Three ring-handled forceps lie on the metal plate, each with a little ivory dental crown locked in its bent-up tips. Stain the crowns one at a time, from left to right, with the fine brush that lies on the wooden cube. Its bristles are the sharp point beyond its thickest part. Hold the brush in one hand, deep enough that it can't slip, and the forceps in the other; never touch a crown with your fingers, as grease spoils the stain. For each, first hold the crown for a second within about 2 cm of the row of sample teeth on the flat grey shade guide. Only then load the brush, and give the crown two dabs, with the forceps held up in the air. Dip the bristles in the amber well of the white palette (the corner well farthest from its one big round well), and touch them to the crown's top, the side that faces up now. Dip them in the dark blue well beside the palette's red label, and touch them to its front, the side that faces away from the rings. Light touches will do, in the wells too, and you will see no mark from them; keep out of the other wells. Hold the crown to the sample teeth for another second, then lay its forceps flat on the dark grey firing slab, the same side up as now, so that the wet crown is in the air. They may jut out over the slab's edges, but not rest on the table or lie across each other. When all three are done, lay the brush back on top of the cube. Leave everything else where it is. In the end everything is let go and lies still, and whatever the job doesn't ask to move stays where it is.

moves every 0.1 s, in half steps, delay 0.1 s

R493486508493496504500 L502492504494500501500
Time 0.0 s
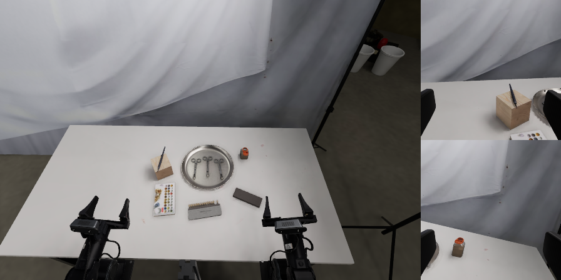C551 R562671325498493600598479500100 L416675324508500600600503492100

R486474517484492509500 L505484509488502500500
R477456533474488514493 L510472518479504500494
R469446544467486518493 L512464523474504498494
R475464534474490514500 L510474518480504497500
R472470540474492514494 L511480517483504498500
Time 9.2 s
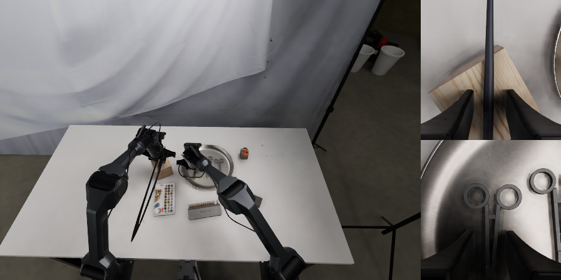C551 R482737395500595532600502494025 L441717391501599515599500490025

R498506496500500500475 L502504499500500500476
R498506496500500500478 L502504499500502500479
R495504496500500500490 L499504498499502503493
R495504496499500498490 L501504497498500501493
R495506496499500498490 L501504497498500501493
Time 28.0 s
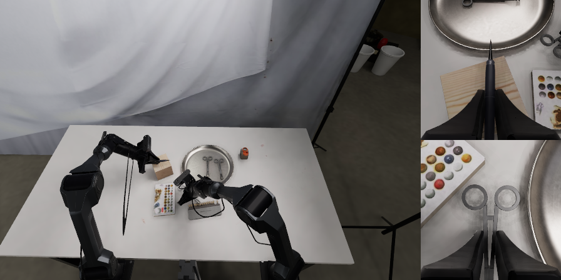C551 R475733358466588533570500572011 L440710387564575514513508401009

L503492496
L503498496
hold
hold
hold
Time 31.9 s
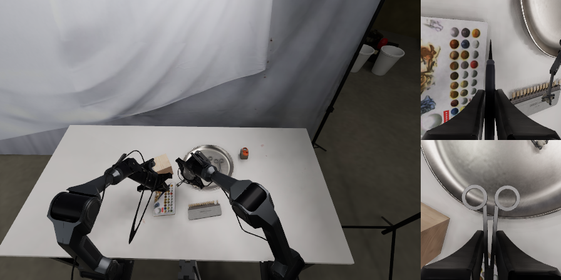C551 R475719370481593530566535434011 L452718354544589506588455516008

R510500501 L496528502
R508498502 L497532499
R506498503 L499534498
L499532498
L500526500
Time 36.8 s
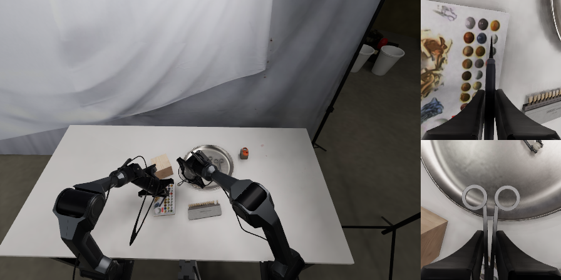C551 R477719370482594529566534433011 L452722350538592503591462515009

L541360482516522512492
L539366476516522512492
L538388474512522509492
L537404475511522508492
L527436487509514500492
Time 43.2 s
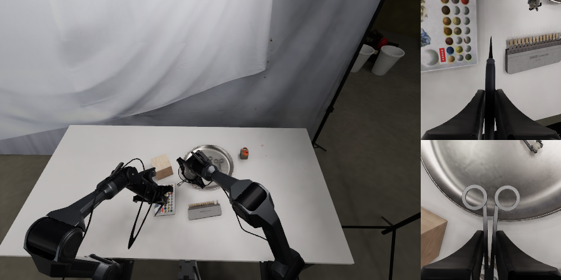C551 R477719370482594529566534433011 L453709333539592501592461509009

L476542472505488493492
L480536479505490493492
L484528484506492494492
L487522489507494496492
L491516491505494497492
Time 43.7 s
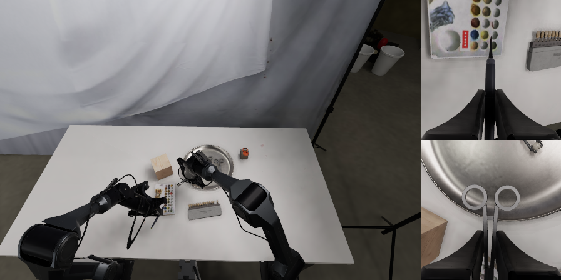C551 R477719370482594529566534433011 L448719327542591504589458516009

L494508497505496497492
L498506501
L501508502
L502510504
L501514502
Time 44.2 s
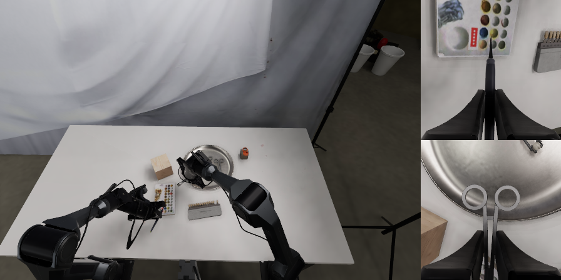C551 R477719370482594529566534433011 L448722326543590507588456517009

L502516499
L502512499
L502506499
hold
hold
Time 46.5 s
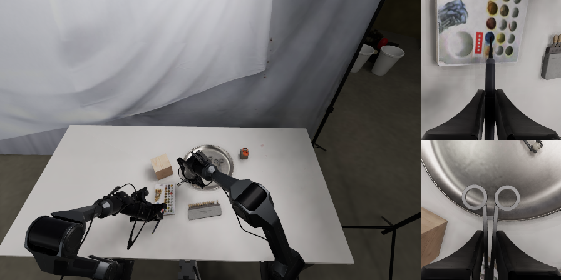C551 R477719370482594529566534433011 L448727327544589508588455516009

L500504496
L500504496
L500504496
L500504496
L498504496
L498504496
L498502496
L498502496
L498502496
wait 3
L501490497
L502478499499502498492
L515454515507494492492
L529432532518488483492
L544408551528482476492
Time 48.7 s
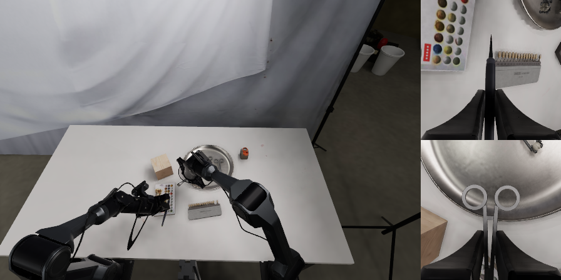C551 R477719370482594529566534433011 L458711334555579528575439524009

L530446538518492488492
L525452534518496490492
L521456530516496491492
L520462528513498495492
L521470525512500498492
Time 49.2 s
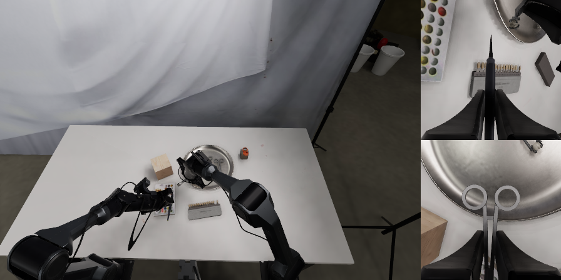C551 R477719370482594529566534433011 L461709336556576533572435524009

L521472525511502499492
L516474521511502499492
L513470520510502497492
L511470519511502496492
L511470519511502496492
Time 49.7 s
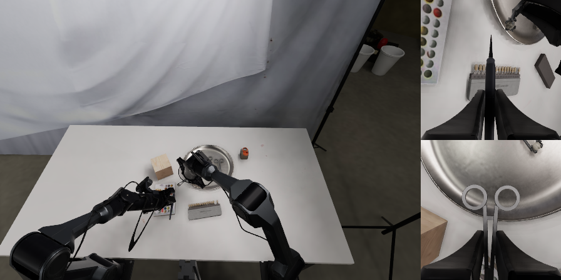C551 R477719370482594529566534433011 L462709337556576533573436525009

L511470519511502496492
L511468519511502496492
L509472516509500495492
L505480509505500497492
L504488503
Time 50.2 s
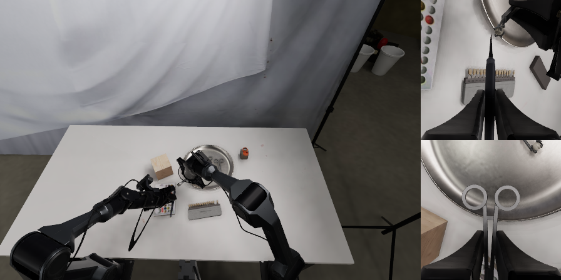C551 R477719370482594529566534433011 L463707339557574535572435522009

L503490501
L500494500
hold
hold
hold
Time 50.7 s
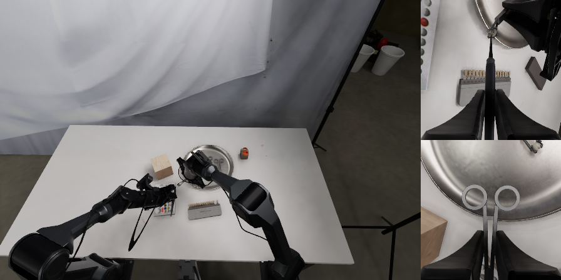C551 R477719370482594529566534433011 L464705340557574536572434522009

hold
L503504501
L506506503
L507508505499500503492
L508510507
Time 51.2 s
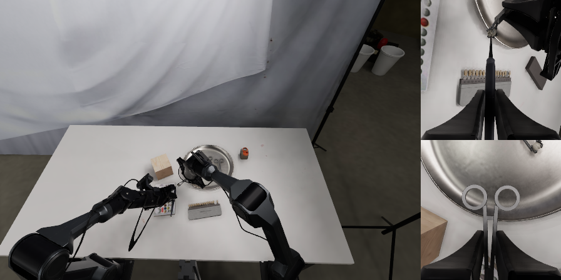C551 R477719370482594529566534433011 L464705340557574536572434521009

L506512503
L503514501
L502512499
L500512500
L500512500
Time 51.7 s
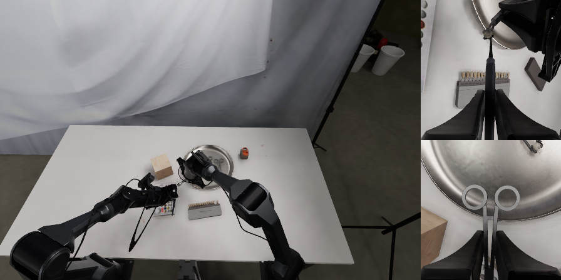C551 R477719370482594529566534433011 L465705340557574537572434521009

L500512500
L500508500
L500506500
hold
hold
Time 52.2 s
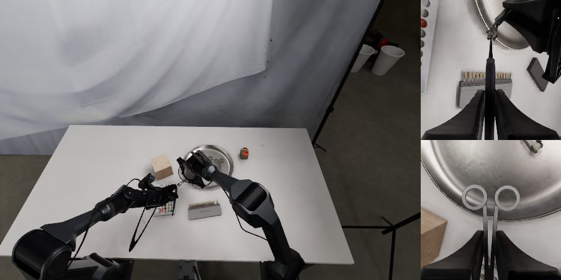C551 R477719370482594529566534433011 L465707340556575536573435522009

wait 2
L502502499
L502504499
L503504501
L503504501
L502504499
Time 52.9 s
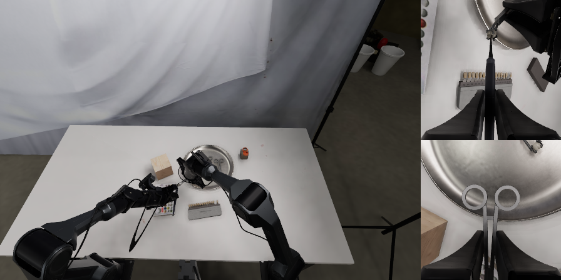C551 R477719370482594529566534433011 L465707341556575536573435522009

L502502499
L502504499499500503492
L502504499
hold
hold
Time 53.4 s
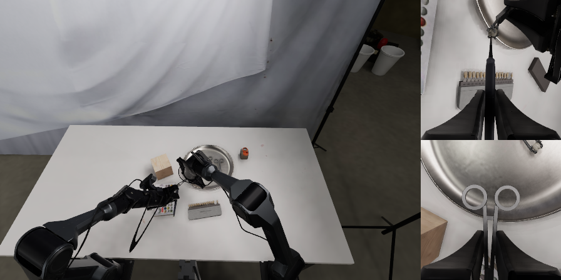C551 R477719370482594529566534433011 L466708340556575536573435522009

hold
hold
hold
L500496500499500498492
hold
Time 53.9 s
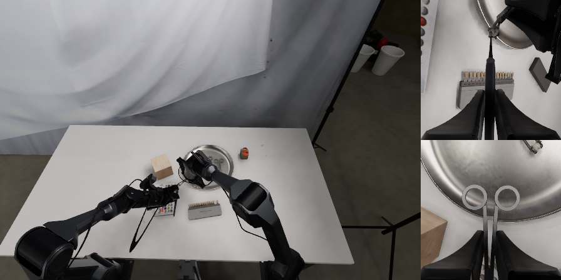C551 R477719370482594529566534433011 L466708340555575536573436522009

hold
L493494495
L485490490
R503504494503494494490 L471488493496504505492
R508506489507488487490 L459488495492508507492
R515512482510478476490 L454500512488514511492
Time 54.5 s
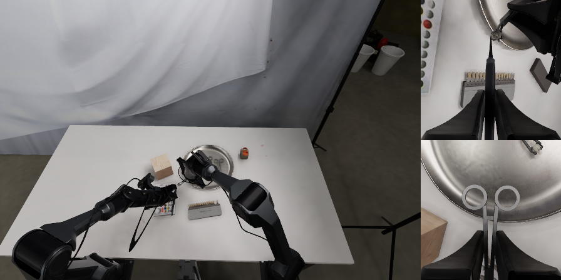C551 R478720370484594530568533434011 L462707340554577533575438523009

R520516478513472470490 L456508528484516513492
R520514478517470468490 L459516538481518515492
R521512480517470468490 L459524538479518516492
R522512481517470468490 L458524536479520516492
R522512481517470468490 L457524535479518516492
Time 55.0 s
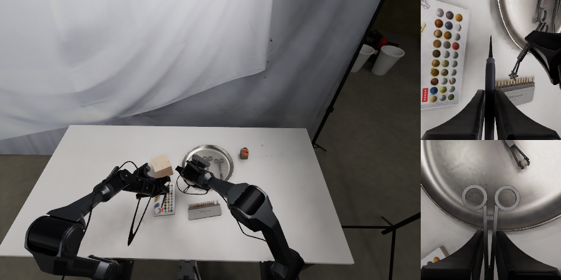C551 R482723366498593537585521451011 L453709349549585519583448520009

R522512481517470468490 L463520529483516514492
R522512481518470470490 L469516522486512512492
R518516483517472473490 L481510508489508506492
R513518486514478479490 L491506500492504502492
R510518490511482483490 L497502495
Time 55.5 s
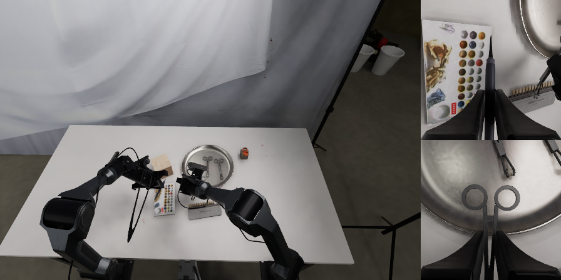C551 R488727363510588547596505472011 L448712355543590508588456516009

R505514493508488489490 L499500494
R502516495504492495490 L499500494
R500518496 L498500496
R499524494 L498500496
R499526494501498497490
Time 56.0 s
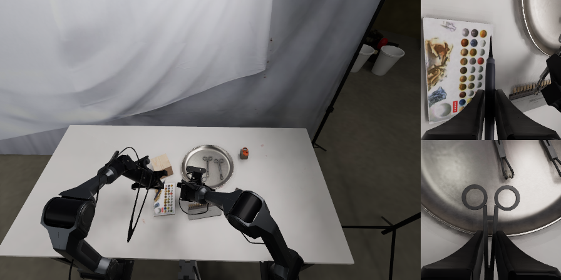C551 R488729363511585551597502477011 L448712354543590507588456516009

R499528494
R499524494
R501518493
R501512493
R499510494
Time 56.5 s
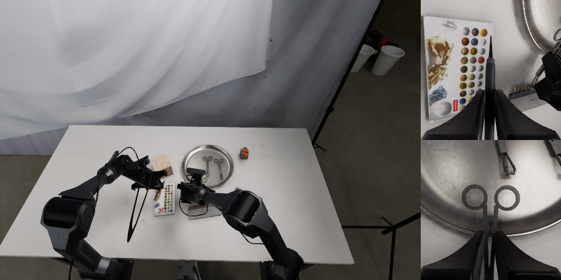C551 R489731362512585551597500477011 L448712354543590507588456516008

R499510494
R499510494
R499508494
R501506497
hold
hold
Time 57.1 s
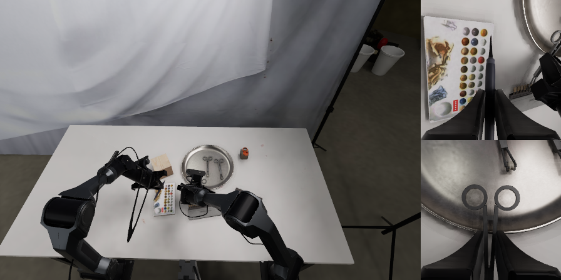C551 R488732362512585551597500478011 L448712354543590507588456516008

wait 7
R502488499
R502476499
R523464496498500501490
R544454492496502502490
R569464489495504503490
R583480489492504502490
R588492486492504502490
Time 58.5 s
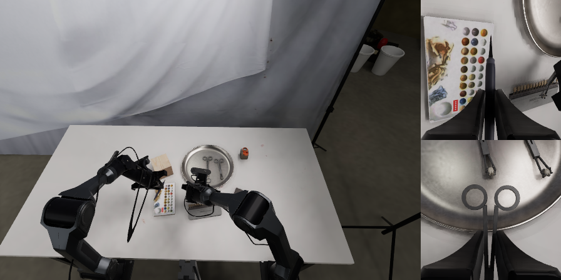C551 R498727360512586549597499477011 L447712354543590507588456516008

R557494492495502503490
R554494491496502505490
R562494489497502506490
R576494486494502506490
R555494493496502505490
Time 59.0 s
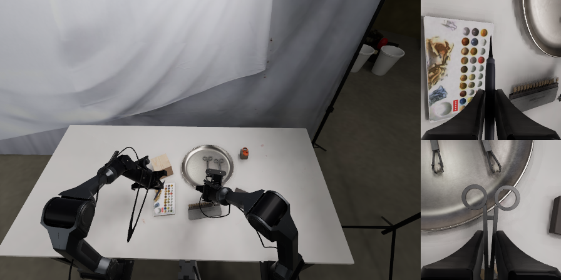C551 R512728356512589544597499475011 L447712354543590507588456516008

R556492494496502505490
R563494490496502505490
R578496485494502506490
R556496490
R556494490496502505490
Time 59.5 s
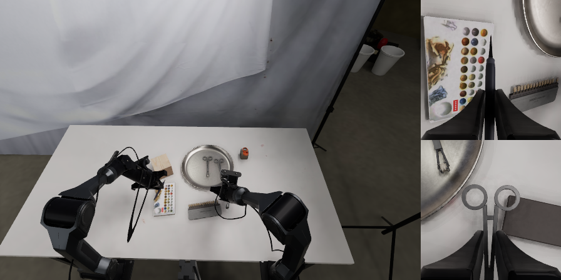C551 R526728353512591540596499474011 L447712354543590507588456516008

R562494489496502505490
R577496487496502505490
R556496490
R554496491497502504490
R563494490496502505490
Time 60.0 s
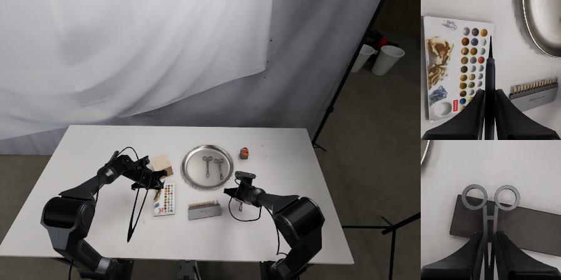C551 R539728351511592537596499473011 L447712354543590507588456516008

R571494488496502505490
R554496491
R542504493497502504490
R535508497
R533510498
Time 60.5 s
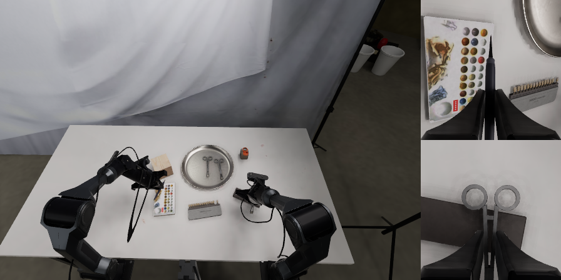C551 R551730348511594533596499471011 L447712354543590507588456516008

R529510498499502503490
R522508499
R516504500
R507510501
R503514501
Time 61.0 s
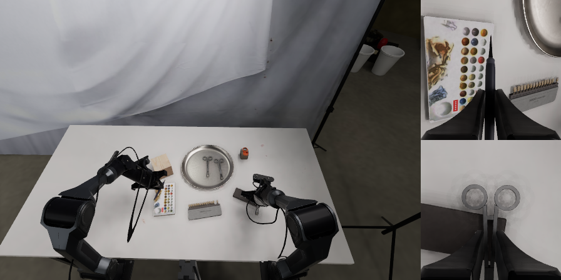C551 R555731347510594532596500471011 L447712354543590507588456516008

R501516502
R501518502
R501514502
R501510502
R502504504
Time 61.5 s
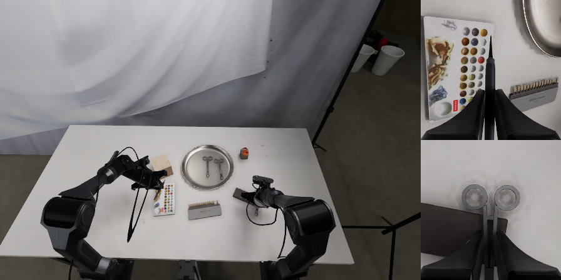C551 R555734348510594533596500472011 L447712354543590507588456516008

R503504501
R502504499
R502504499
R502504499
R502504499
R502504499
R501504497
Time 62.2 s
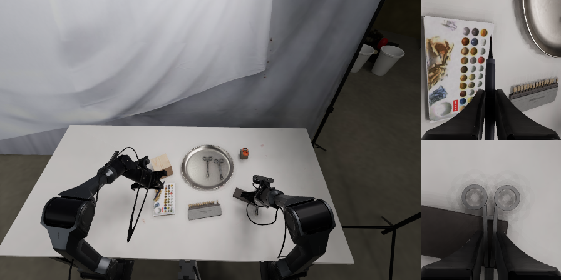C551 R555734348509594533596501471011 L447712354543590507588456516008

R501504497
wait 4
R501502497498500501514
R501502497498500501510
R501502497500500500507
hold
hold
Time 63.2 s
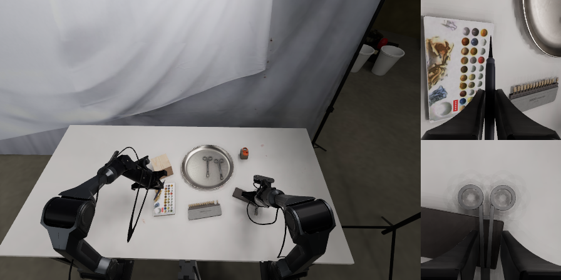C551 R556734348509594533595501470020 L447712354543590507588456516008

R498502496
R499490498
R502480499
R502470499
R501460502
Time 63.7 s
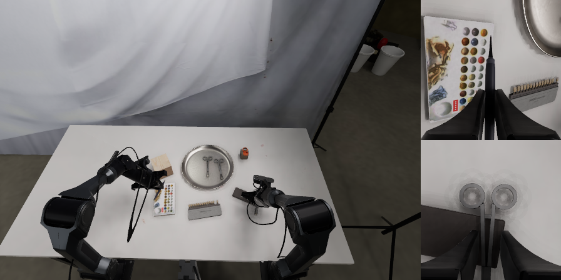C551 R555734347509594532596501471020 L447712354543590507588456516008

R483442519504498498500
R462426539506494499500
R442436557507490501505
R432452563505490502505
R438468554505492502500
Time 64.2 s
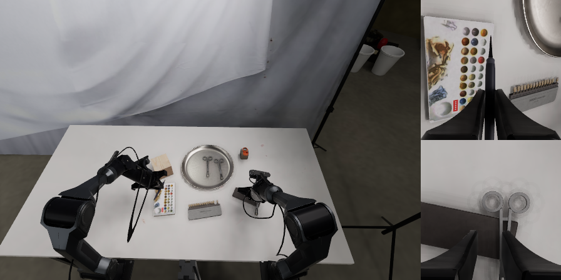C551 R548727352509595531597500475024 L447712354543590507588456516008

R438478552503492501500
R437478555503490501500
R440478553503492501500
R438476552503490501507
R434476554503490501507
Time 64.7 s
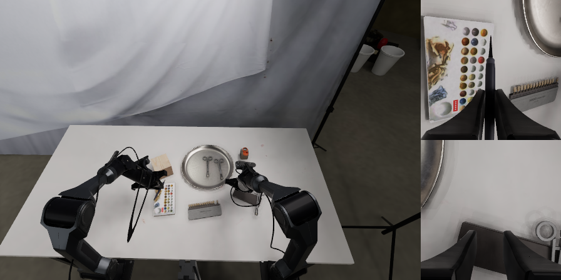C551 R536727362506595531598500481028 L447712354543590507588456516008

R439476551504490503500
R436474553504490503500
R432474555504490503500
R438472550504492503500
R437472551504490503507
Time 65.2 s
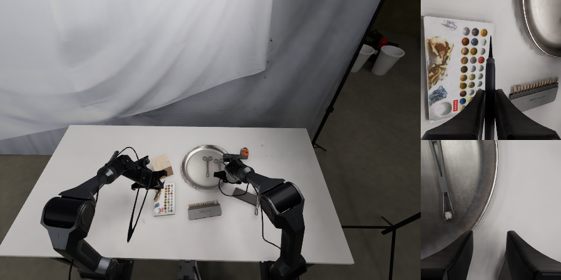C551 R524727372504595531599500488031 L447712354543590507588456516008

R433470553503490501507
R438470550503490501500
R436470549504490503500
R436470549504490503500
R444470544504492503500
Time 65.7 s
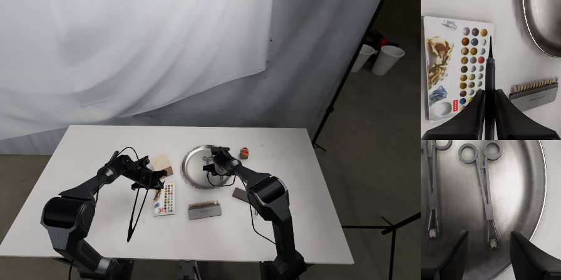C551 R512727382502595530600499494037 L447712354543590507588456516008

R450468539504492503506
R456468533501492502506
R459466529504494503500
R463466525504494503500
R470466521504496503500
